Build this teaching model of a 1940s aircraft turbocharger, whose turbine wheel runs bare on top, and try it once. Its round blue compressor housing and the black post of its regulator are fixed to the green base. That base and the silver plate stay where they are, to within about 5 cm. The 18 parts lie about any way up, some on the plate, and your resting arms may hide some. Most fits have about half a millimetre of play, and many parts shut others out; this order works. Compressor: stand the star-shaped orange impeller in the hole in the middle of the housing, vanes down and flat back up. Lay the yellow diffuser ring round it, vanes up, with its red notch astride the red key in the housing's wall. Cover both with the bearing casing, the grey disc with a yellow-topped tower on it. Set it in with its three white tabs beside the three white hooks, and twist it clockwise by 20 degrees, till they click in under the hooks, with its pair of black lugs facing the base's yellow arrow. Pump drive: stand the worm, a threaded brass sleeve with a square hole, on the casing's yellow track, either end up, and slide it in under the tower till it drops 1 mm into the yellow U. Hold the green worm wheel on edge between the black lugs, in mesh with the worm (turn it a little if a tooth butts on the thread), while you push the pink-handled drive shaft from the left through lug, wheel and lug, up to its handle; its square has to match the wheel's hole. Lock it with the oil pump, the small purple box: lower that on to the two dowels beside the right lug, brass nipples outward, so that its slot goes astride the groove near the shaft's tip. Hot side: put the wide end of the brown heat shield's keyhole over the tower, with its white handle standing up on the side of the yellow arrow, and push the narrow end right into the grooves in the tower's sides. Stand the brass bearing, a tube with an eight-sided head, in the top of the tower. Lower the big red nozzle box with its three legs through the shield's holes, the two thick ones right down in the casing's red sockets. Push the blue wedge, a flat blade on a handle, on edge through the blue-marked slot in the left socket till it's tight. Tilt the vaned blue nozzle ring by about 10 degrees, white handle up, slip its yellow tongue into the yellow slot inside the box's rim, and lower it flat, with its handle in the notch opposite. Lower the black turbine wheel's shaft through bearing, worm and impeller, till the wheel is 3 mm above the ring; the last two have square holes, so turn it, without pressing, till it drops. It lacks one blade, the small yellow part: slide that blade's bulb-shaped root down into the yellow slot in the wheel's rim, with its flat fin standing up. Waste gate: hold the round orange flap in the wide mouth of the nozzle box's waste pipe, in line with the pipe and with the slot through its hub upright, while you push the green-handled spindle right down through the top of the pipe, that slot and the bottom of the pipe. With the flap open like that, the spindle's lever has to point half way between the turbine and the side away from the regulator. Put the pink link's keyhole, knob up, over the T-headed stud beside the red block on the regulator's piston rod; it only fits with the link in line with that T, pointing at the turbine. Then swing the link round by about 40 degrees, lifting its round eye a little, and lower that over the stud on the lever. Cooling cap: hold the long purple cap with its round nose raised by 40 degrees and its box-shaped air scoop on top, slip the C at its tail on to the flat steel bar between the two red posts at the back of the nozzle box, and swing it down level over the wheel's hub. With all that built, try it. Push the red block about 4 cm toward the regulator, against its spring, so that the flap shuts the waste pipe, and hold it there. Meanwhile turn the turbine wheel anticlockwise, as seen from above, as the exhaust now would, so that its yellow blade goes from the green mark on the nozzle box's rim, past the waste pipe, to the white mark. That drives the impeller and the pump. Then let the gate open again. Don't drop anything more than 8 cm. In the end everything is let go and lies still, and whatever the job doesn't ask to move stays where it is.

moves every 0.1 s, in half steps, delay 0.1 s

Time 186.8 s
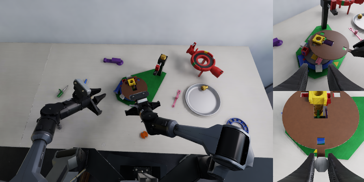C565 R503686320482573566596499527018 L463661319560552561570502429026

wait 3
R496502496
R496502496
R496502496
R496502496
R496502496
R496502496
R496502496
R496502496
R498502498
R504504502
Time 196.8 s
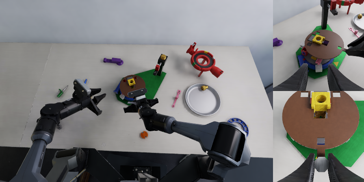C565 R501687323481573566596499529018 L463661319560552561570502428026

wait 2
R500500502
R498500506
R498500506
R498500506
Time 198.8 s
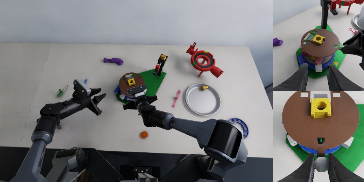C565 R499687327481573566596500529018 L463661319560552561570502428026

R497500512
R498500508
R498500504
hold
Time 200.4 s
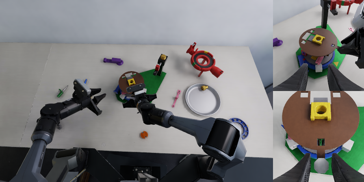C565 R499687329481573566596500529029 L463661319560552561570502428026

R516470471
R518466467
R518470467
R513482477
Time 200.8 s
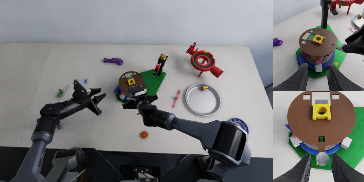C565 R500681325480572566596500529029 L463661319560552561570502428026

R509492485500500498500
R510498491
R508498494
R508500494
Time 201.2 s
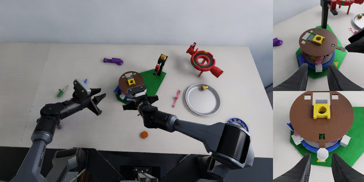C565 R500680324480573566596500529029 L463661319560552561570502428026

R508500494
R508500494
R506500496
R504498498
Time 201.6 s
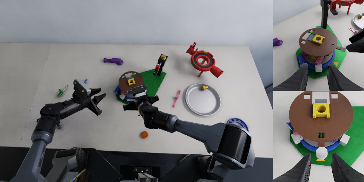C565 R500680324480573566596500529029 L463661319560552561570502428026

hold
hold
hold
hold
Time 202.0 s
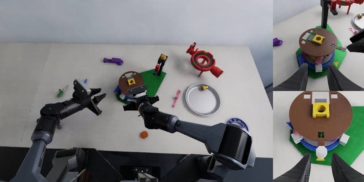C565 R501680323481573566596500529029 L463661319560552561570502428026

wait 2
R519492509498514504500
R537482518497526510500
R572460534495550522500
R601444546494570532500
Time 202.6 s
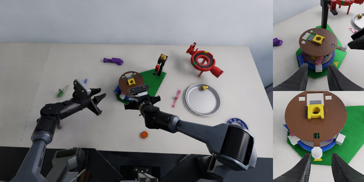C565 R505677325484572567598504519029 L463661319560552561570502428026

R627432549492584540507
R639428544492590544507
R639442542494584538506
R633456543494578534500
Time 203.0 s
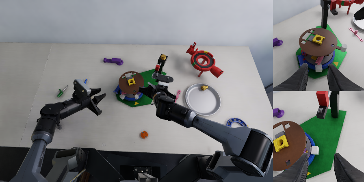C565 R528666333502573568592525471037 L463661319560552561570502428026

R621498553491566519505
R616530562488558507500
R616564564484552497500
R618586561480550493500
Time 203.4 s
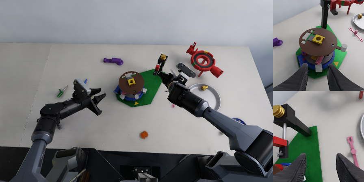C565 R549668342521577560575527440041 L463661319560552561570502428026

R621596551478550493500
R627596545476550493500
R630596531476550495500
R631596521476550495500
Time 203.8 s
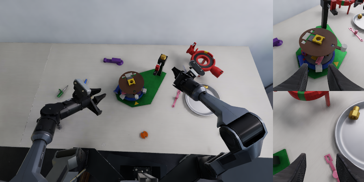C565 R570685349539582541556513418041 L463661319560552561570502428026

R627592509478548497500
R622588501480546497500
R594568499484534499500
R568550498488524499500
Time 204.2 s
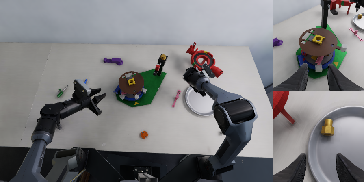C565 R591699349549585519535501406041 L463661319560552561570502428026

R534528502494514500500
R514514505498508502500
R506506506
R504504504
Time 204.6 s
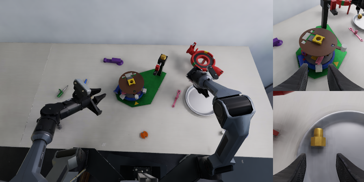C565 R594702349550585515531499405041 L463661319560552561570502428026

R504504504
R504504504
R504504502
R504504500
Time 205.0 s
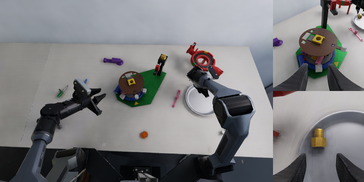C565 R595702349550586514529499404041 L463661319560552561570502428026

hold
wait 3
R500506506502498500500
R503512510504498502500
R507526514504498504500
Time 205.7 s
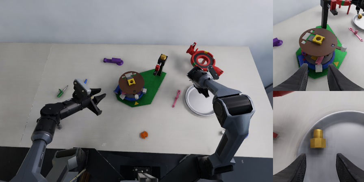C565 R595703349550586513529498404041 L463661319560552561570502428026

R513534519506498506500
R515534511502498504495
R516526503500500502495
R510516499
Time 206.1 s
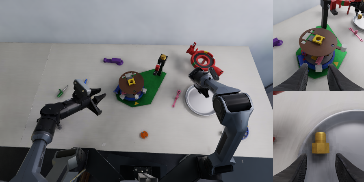C565 R598708351548587514527500404037 L463661319560552561570502428026

R504508500
R500504502
R498504502
R498504502
R498504502
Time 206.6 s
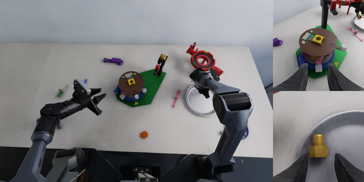C565 R598709351548587513527500404037 L463661319560552561570502428026

hold
hold
hold
hold
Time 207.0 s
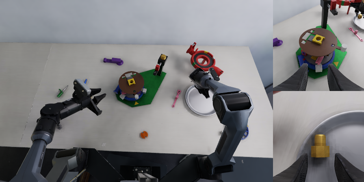C565 R598709351548587514528500404037 L463661319560552561570502428026

hold
hold
R502506504
R504512506502498502500
R508516506500498502500
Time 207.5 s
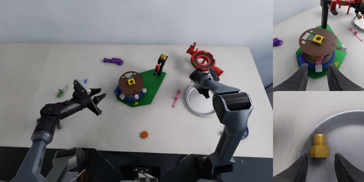C565 R598710351547587514529500404037 L463661319560552561570502428026

R514516501500500500500
R512512499
R508506500
hold
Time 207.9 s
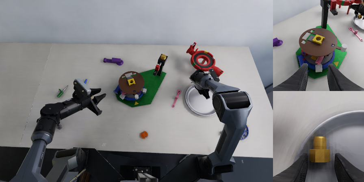C565 R599712351547587514529500404037 L463661319560552561570502428026

hold
hold
R502498500500502500477
R500500500500502500477
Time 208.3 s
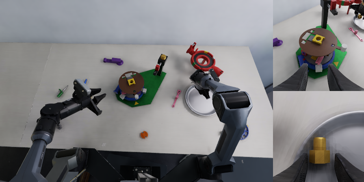C565 R600712351547587514529500404026 L463661319560552561570502428026

R500500500500502500489
R500498500500500500488
R500498500500500500488
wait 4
R502490496496500500490
R504480492
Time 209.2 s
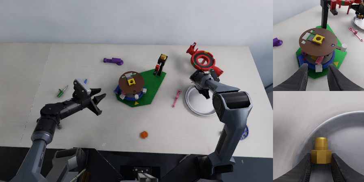C565 R600712351547587514529500404027 L463661319560552561570502428026

R496448498496490496490
R490418507498480494490
R475378525505456486490
R460352540511436481490
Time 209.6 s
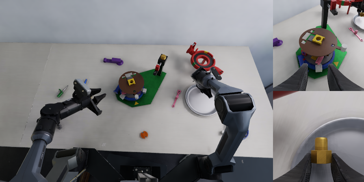C565 R599703351548586516537497407027 L463661319560552561570502428026

R444332543515424475490
R440324537516420471490
R439324523516420465490
R441328513516422461490
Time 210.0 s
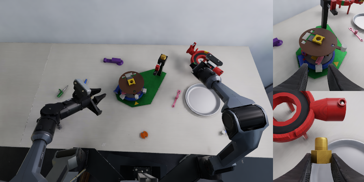C565 R590677358546577544572497431027 L463661319560552561570502428026

R436352510508420456490
R432378508501420448490
R425412512493418438490
R419432515488418433490
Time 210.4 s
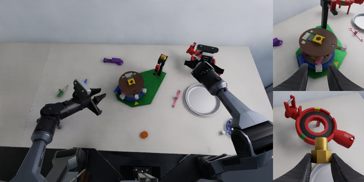C565 R578658359540566564592475469027 L463661319560552561570502428026

R415440515488418429490
R413444513490420428490
R410444511492422426490
R408444509492422424490
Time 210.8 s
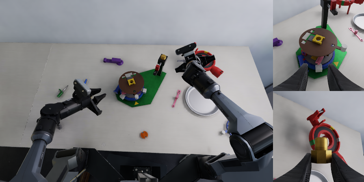C565 R564652360532559574578439515027 L463661319560552561570502428026

R404444503494424422490
R404448501496426422490
R402450496500428420490
R401450494501428420490
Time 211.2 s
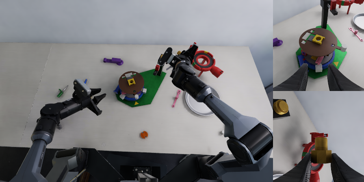C565 R548647360521552583533416544027 L463661319560552561570502428026

R401448488503430418490
R401446486505430416490
R399452482509434415490
R397458478509436415490
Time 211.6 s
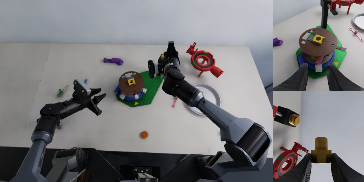C565 R534642357510545588480414547027 L463661319560552561570502428026

R391492480507438415490
R389522484503442416490
R387566488497444414490
R383596491495446414490
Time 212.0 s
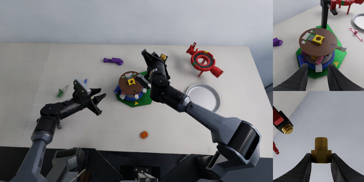C565 R516647354499544590424441528027 L463661319560552561570502428026

R385614484493446414490
R389620478495444414490
R402608475496450428490
R414596475497458444490
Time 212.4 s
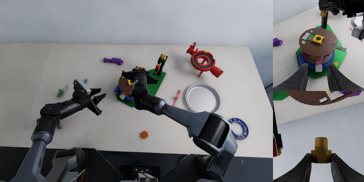C565 R501670351497552586401487504027 L463661319560552561570502428026

R441560483500474470490
R461532488501486488490
R476504495502492498490
R482490497502496502490
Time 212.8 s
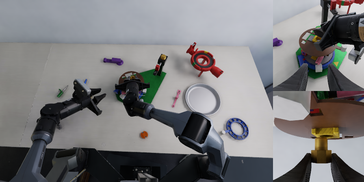C565 R496681348496554584400502495027 L463661319560552561570502428026

R484486499504496504490
R486486497504496504490
R486488497
R486490497
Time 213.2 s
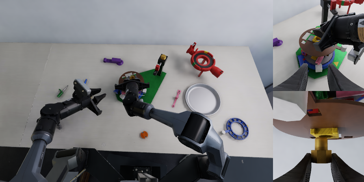C565 R495680348496554584400501494027 L463661319560552561570502428026

R488490497
R492492498
R494492500
R498494500
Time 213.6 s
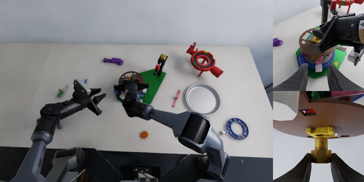C565 R494680348494553585400501493027 L463661319560552561570502428026

R498494500
R500496500
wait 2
R502496502506504506490
R504494504513506509490
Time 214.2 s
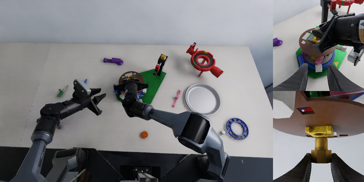C565 R494679348494552585400499493027 L463661319560552561570502428026

R504500502508504506490
R510510497502502496490
R512512497500502492490
R514514497498502492490
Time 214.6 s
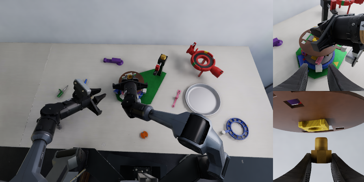C565 R492678349492548587400495493027 L463661319560552561570502428026

R514514497498502494490
R514514497498502494490
R514512497498504494490
R512512497498502494490
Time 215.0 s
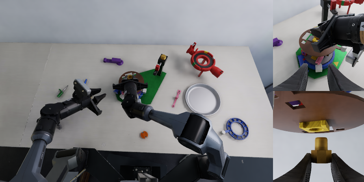C565 R493678348492549587400496493027 L463661319560552561570502428026

R512510497500502494490
R510508499
R506504500
hold
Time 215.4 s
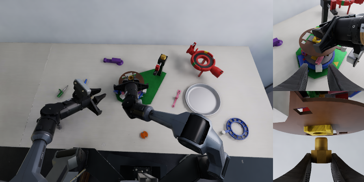C565 R494679348494549587400498494027 L463661319560552561570502428026

hold
hold
hold
R500506500496500500490
R498512500492500500490
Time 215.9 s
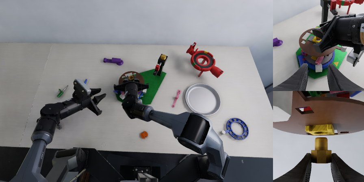C565 R494679348494549587400498494027 L463661319560552561570502428026

R498510502494500500490
R496506504
R494504504
R492506504
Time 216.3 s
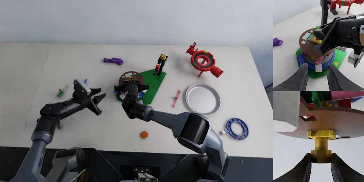C565 R495681347495551586400500495027 L463661319560552561570502428026

R492508504
R494510504
R494510502
R494510502
R494510502
R494510502
